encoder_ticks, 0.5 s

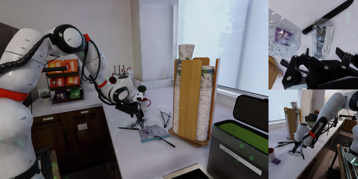R joints 22 31 -7 -119 9 167 -1, 634 158 42, 27 5 -96, -15 99 1, 88. Camera 130 -562 511, 55 79 -27, 81 -58 -5
2300,2396,1968,689,2149,3953,2036,88

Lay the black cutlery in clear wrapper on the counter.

2297,2412,1972,697,2151,3961,2035,88
